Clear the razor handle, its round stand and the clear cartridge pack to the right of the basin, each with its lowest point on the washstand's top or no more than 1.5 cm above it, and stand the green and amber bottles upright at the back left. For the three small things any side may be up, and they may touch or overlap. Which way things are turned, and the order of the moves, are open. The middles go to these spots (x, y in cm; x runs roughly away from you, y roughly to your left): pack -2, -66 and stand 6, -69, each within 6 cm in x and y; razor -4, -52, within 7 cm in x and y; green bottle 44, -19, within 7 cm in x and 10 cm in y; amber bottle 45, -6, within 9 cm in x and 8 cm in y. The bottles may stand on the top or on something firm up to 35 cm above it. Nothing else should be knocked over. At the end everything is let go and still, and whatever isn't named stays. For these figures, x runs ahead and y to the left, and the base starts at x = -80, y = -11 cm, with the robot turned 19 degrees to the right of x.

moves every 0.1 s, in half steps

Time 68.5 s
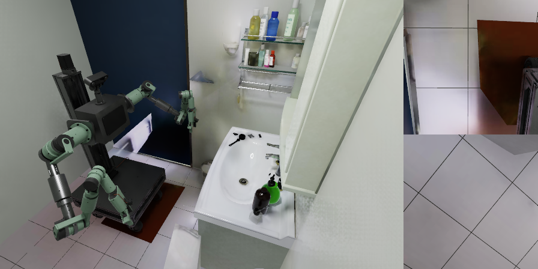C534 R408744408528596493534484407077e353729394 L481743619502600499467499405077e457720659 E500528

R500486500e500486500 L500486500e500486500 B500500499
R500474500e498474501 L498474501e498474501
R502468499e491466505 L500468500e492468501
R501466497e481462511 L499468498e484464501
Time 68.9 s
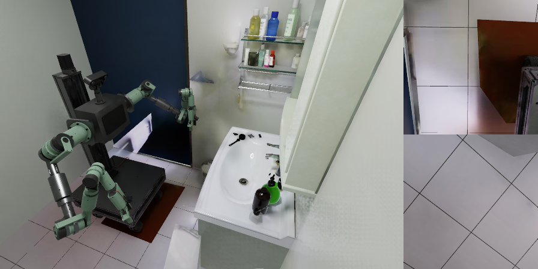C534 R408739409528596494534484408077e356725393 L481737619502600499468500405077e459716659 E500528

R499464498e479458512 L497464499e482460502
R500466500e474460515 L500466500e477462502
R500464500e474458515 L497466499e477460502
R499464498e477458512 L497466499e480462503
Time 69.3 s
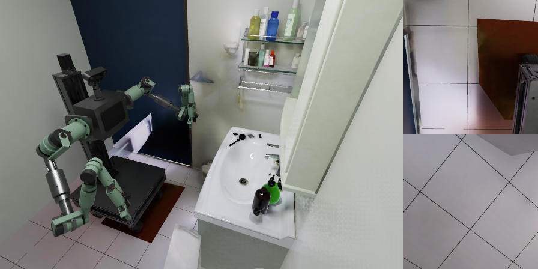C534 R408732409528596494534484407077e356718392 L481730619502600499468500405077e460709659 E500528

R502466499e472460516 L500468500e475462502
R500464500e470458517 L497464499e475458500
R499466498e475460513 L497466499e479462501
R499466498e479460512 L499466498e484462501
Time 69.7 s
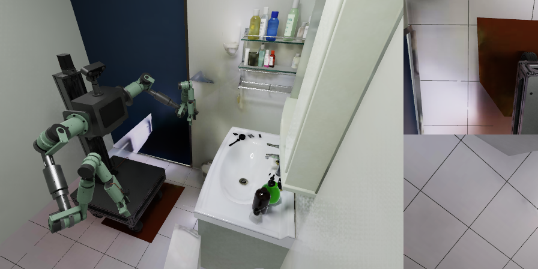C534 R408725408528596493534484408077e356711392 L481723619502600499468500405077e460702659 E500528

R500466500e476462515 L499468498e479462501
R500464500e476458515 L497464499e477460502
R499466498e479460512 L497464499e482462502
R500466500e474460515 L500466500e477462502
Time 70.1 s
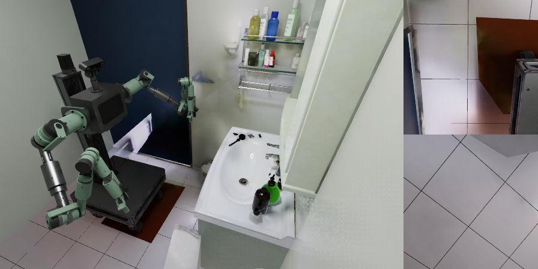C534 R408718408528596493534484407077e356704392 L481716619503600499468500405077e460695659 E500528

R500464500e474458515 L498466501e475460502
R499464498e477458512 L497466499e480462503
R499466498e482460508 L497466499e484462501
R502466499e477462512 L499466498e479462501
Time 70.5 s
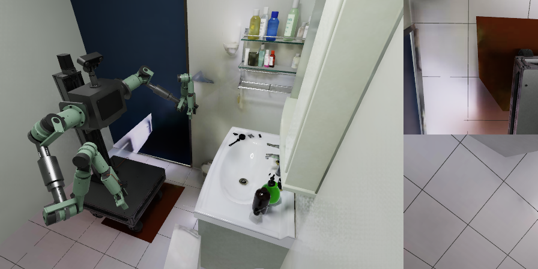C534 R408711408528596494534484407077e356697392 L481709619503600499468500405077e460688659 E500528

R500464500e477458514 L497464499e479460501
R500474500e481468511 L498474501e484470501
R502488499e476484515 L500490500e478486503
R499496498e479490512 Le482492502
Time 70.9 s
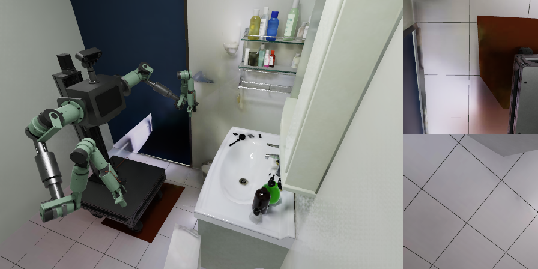C534 R408706408528596493534484407077e355692392 L481705619503600499468500405077e459683659 E500528

Re480496509 Le484498501
Re482496510 Le484498501
Re482496510 Le484498501
Re482496510 Le485496501
Re482496510 Le485496501
Re484496510 Le485496501
Re484494510 Le487496500
B504498494
B509496489
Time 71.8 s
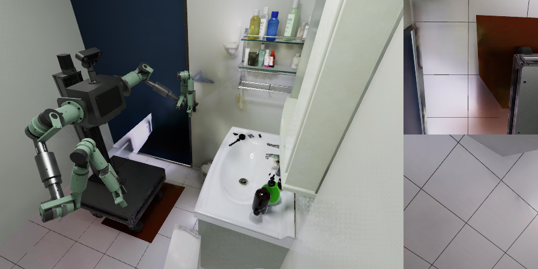C534 R408707408528596493534483407077e354692392 L481705619502600499467500405077e460683658 E500528

B513494484
B516492481
B517491480
B518491479
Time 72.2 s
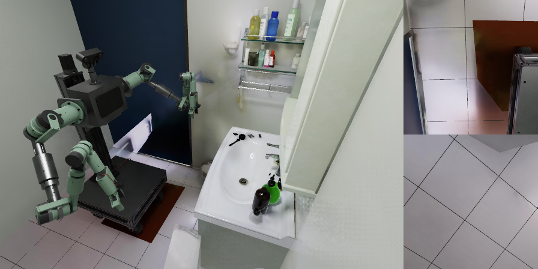C534 R406707402528596492531483406077e352692389 L486705611502600499464500407077e465683651 E500528

B518491479
B518491479
B518492479
B518492478
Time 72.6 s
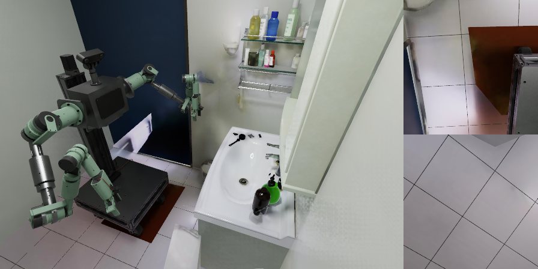C534 R404707396527596491527483405077e349692384 L491705601502600499461500408077e473683642 E500528

B518492478
B518491478
B518491478
B517491479
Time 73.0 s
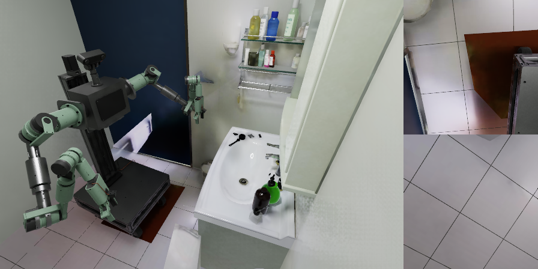C534 R401707389527596490524483404077e346692380 L497705591502600498457500410077e480683633 E500528

B517491479
B517492479
B518492479
B518492479
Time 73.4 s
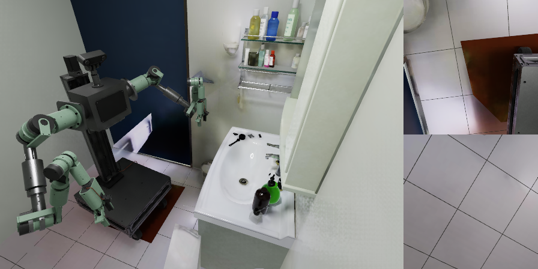C534 R398707383526596489520483403077e343692376 L501705581502600498454500411077e486683624 E500528

B518491479
B518491479
B518491478
B518491478
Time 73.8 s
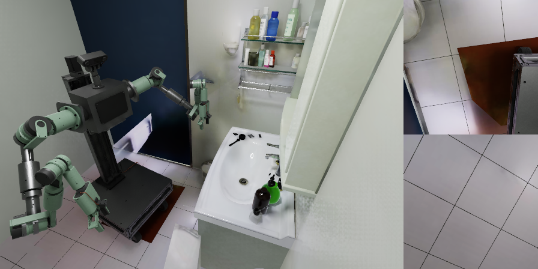C534 R395707377526596488516483403077e339692372 L506705571502600498450500413077e492683614 E500528

B518492479
B518492478
B518492479
B518492479
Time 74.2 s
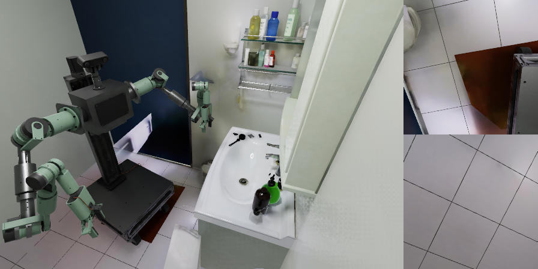C534 R392707371526596487512483402077e336692368 L510705560502600498447500415077e498683604 E500528

B518491479
B518491479
B518491479
B518492478
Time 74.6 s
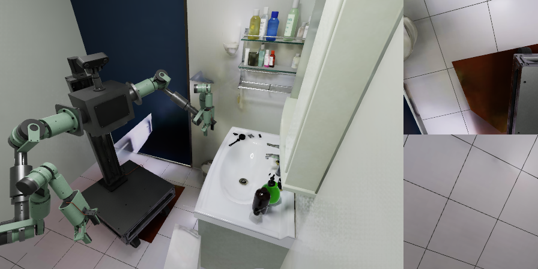C534 R388707365525596486509483402077e332692364 L514705550502600498444500417077e503683594 E500528

B518492478
B518492478
B518492479
B518491479
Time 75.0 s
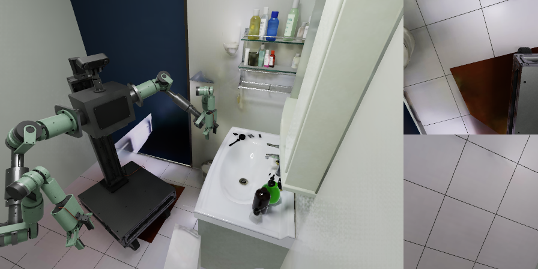C534 R384707359524596485505483401077e328692360 L517705539502600498441500420077e508683583 E500528

B518491479
B518491479
B518492479
B518492478
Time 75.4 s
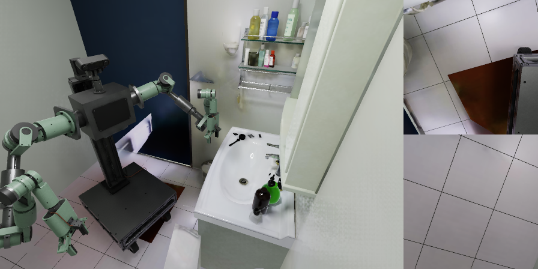C534 R380707354524596484501483401077e324692357 L520705528502600498437500422077e512683573 E500528

B518492478
B518492478
B518492479
B518492479
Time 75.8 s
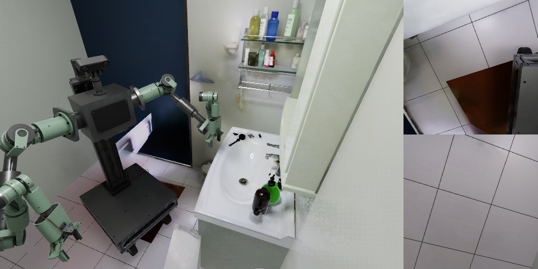C534 R376707348523596483497483401077e320692354 L522705517502600498434500424077e517683562 E500528

B518492479
B518492479
B518492479
B513494484
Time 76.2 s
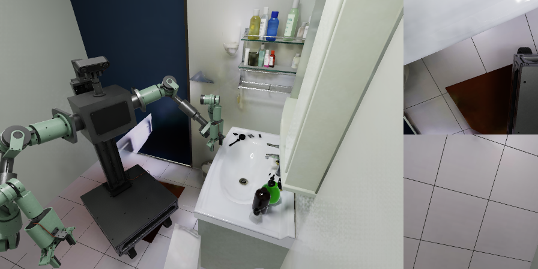C534 R371707343523596482493483402077e316692351 L524705506502600498432500427077e520683552 E500528

B509496489
B505498494
hold
hold
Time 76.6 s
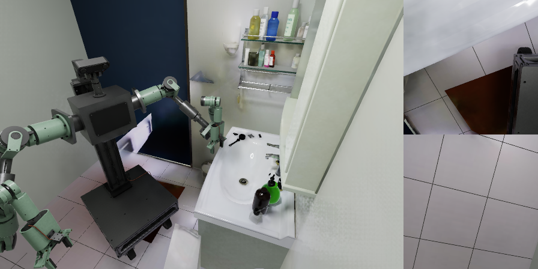C534 R369707341522596482492483402077e314692350 L524705502502600498431500428077e522683547 E500528

hold
hold
L508500509
L518500519500496500500
L540500542500488497500e530474577
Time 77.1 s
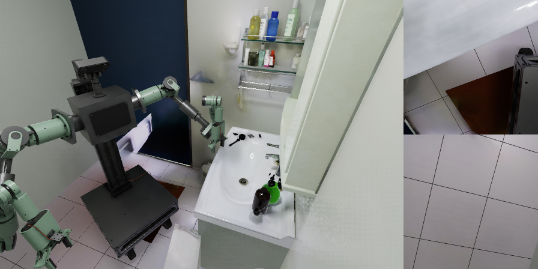C534 R369707341522596482492483402077e314692350 L527705505502600497432499427077e523683552 E500528

L560500562500482494500e537464609
L577500584500474492500
L587502592499466490500
L588502593499460490500
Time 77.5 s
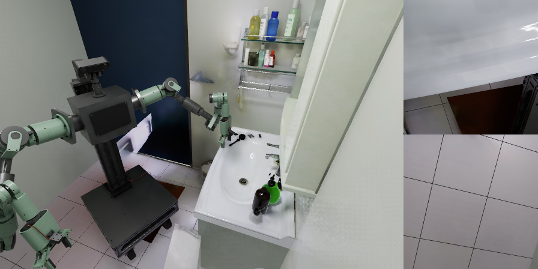C534 R369707341522596482492483402077e314692350 L543705521509600497448502414077e527678573 E500528

L589502594499454490500e500472609
L589502594499452487500e496472602
L591500599500452486500
L588500596499450487500
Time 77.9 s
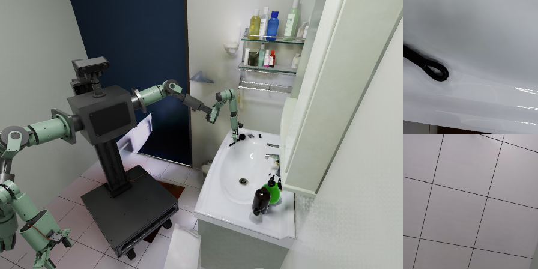C534 R369707341522596482492483402077e314692350 L562706540518598500482504402077e526674592 E500528

L588502593499450487500
L588502596499452487500
L588502596499454490500
L587502594499458490500
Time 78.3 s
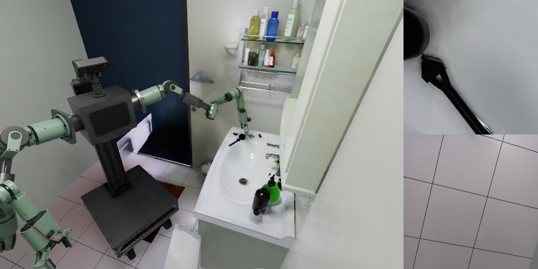C534 R369707341522596482492483402077e314692350 L581707560525597507517502402077e523671602 E500528

L588500593499462490500
L578500583500472492500
L568500573500480494500
L545500549500488497500
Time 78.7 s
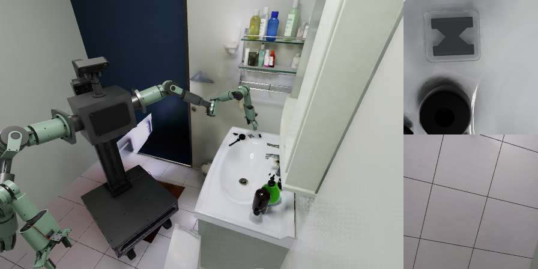C534 R369707341522596482492483402077e314692350 L597707577528595512537500407077e523668607 E500528

L527498530500492497500
L513498513
L506498503
hold
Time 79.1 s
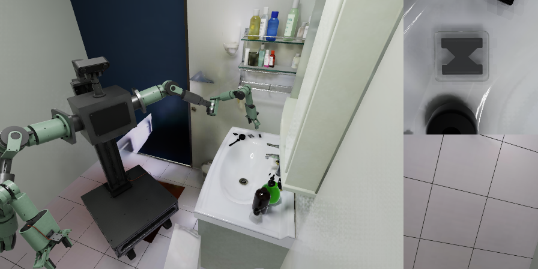C534 R369707341522596482492483402077e314692350 L599707579529595512539500408077e523667608 E500528

hold
hold
L496514501
L493530501
L489564503
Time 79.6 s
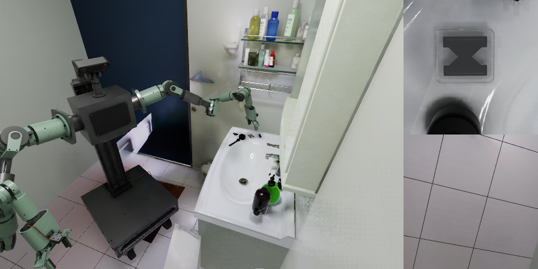C534 R369707341522596482492483402077e314692350 L599712580529595512539500408077e521669609 E500528

L487590504501498501500
L490580504
L496560501
L499540501
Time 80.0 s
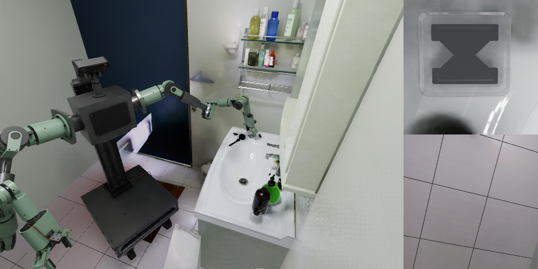C534 R369707341522596482492483402077e314692350 L598726579529595512539500408077e516676609 E500528

L499530501
L500514500499500501460
L500504500499500501460
L500498500499500499460
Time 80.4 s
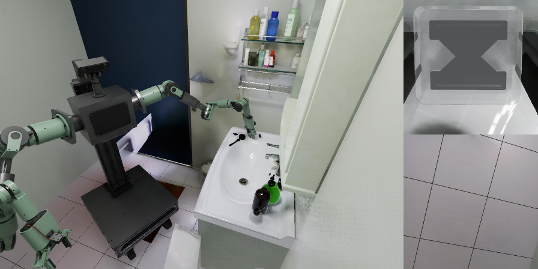C534 R369707341522596482492483402077e314692350 L598729580529595512540500408051e515678609 E500528

L500498500500500500460
L500500500500500500460
L501500499500500500460
L497490500
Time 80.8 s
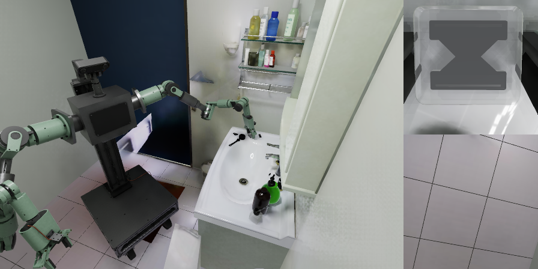C534 R369707341522596482492483402077e314692350 L598729580528595513540500408051e515677610 E500528

L499476499
L500456500
L503438500
L501450501
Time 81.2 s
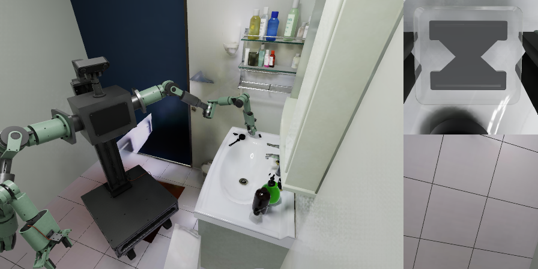C534 R369707341522596482492483402077e314692350 L597720581528595513540501408051e518674610 E500528

L500466500
L500484500
L501494501
hold
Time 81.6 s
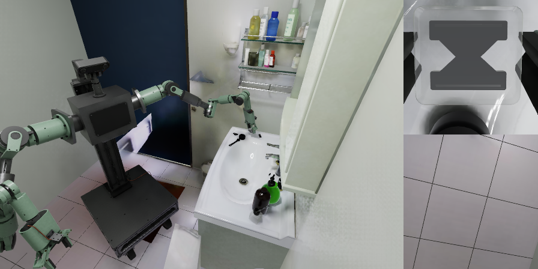C534 R369707341522596482492483402077e314692350 L597717581528595513540501408051e519672609 E500528

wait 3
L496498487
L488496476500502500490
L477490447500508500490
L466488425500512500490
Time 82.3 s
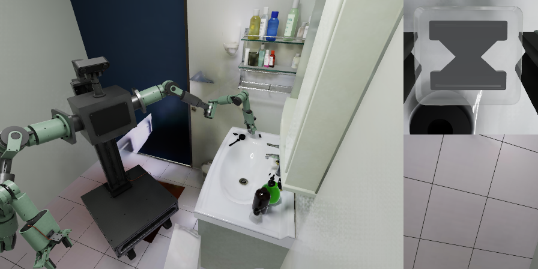C534 R369707341522596482492483402077e314692350 L594715573528595512537501407051e520673606 E500528

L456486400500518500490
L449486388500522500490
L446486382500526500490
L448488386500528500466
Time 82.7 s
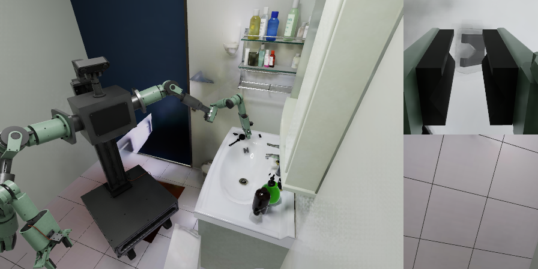C534 R369707341522596482492483402077e314692350 L583713550530595507521501402008e522676596 E500528

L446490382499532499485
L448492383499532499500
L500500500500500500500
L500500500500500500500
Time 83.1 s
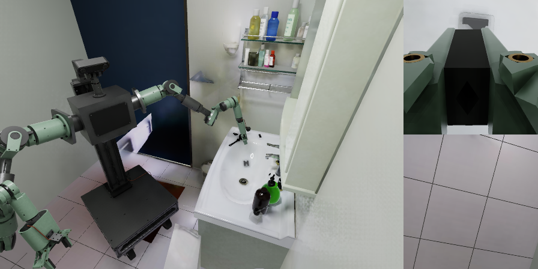C534 R369707341522596482491484402077e313692350 L577712536531595503508500400000e524678588 E500528

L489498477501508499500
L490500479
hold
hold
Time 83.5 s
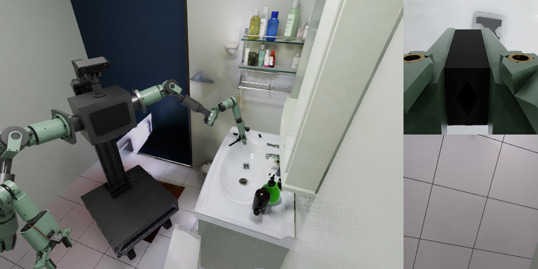C534 R369707341522596482492484402077e314692350 L575712534531595502505501400000e524678588 E500528

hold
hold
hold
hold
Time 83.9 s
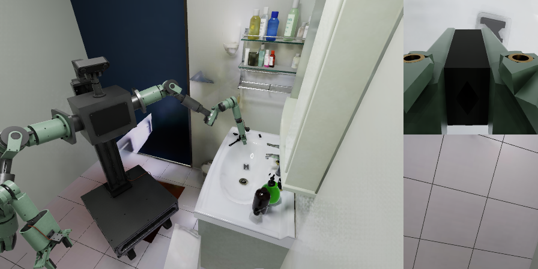C534 R369707341522596482492484402077e314692350 L575712534531595502505501400000e524678588 E500528

hold
L501508496500500500540
L503518492503502500540
L506538480511506495540
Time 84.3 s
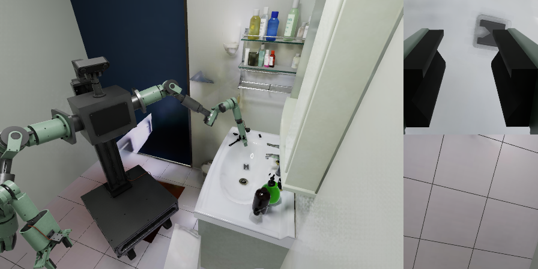C534 R369707341522596482492484402077e314692350 L577714533533594504504502400033e524679587 E500528

L508558470517510492540
L509578461527518488535
L513590456536524482525
L512580461528520486511
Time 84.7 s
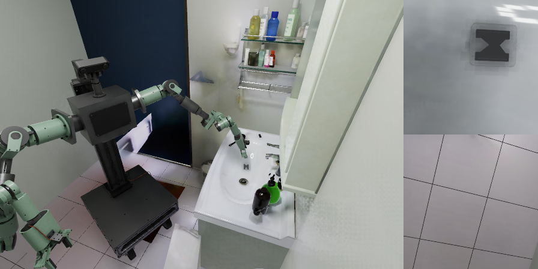C534 R369707341522596482492484402077e314692350 L578732525543589518492523403074e522683580 E500528

L510566465521514490500
L507544476513508493500
L504526485506504497500
L502512493
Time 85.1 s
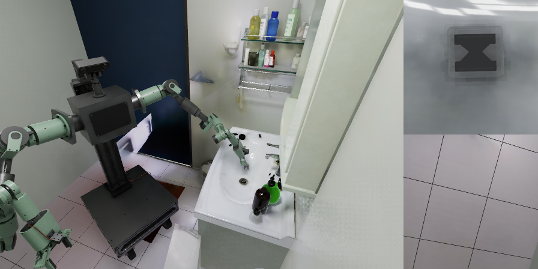C534 R369707341522596482492484402077e314692350 L580740521547585523488532406074e521685574 E500528

hold
hold
hold
L503514503500498503500
L506528506501496507500
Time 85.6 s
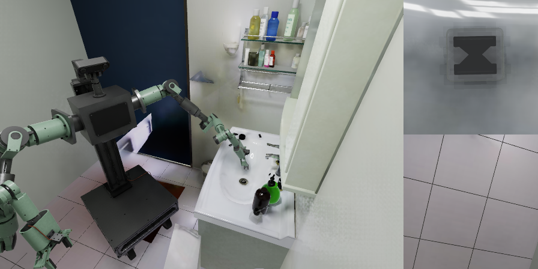C534 R369707341522596482492484402077e314692350 L581742521546585524488532406074e520686574 E500528

L508558511501494513500
L511584517500490517500
L507574518498494510500
L503554514
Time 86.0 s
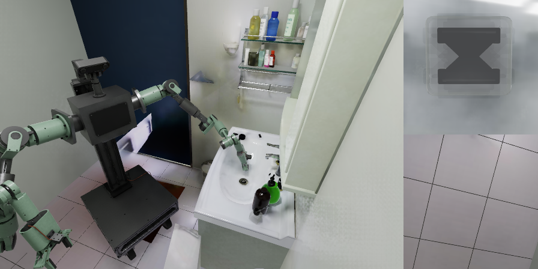C534 R369707341522596482492484402077e314692350 L583756524538589525490531405074e519687573 E500528

L501536513
L503524509
L501512504500500500460
L499504501500500500460
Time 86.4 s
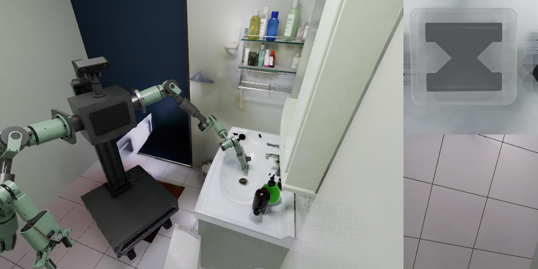C534 R369707341522596482492484402077e314692350 L583760525538589524490530405059e518688574 E500528

L500500500500500500460
L500500500500500500460
L500500500500500500460
L500500500500500500460
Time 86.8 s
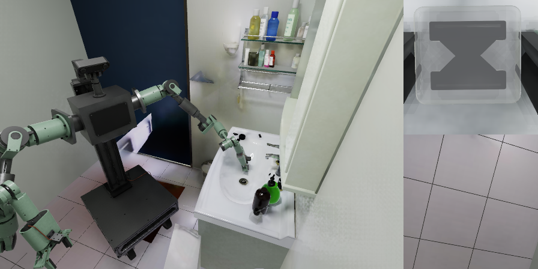C534 R369707341522596482492484402077e314692350 L583760525538589524490530405051e518688574 E500528

L499486496
L499474493
L499450493
L499428493
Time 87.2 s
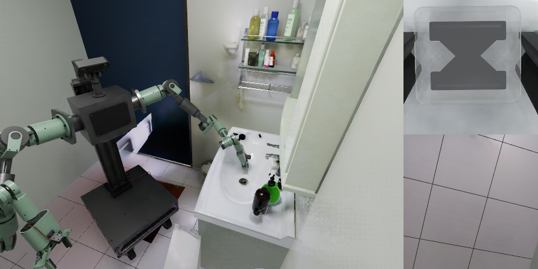C534 R369707341522596482492484402077e314692350 L582754525538589526490531406051e519687574 E500528

L500438497
L501462499
L500482500
L500494500
